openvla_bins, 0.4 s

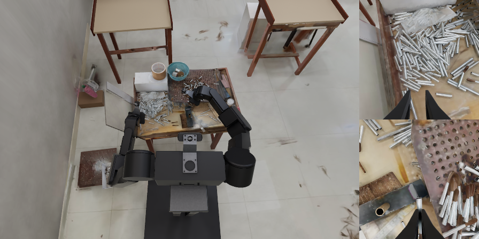R 75 -124 1341, -36 24 90, 29 -89 36, 3. L -256 -34 1293, 9 -29 95, 99 13 -5, 17. Camera 1263, 1 -46 -89

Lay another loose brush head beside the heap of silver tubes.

56 160 126 120 132 153 0 128 128 128 128 128 128 45
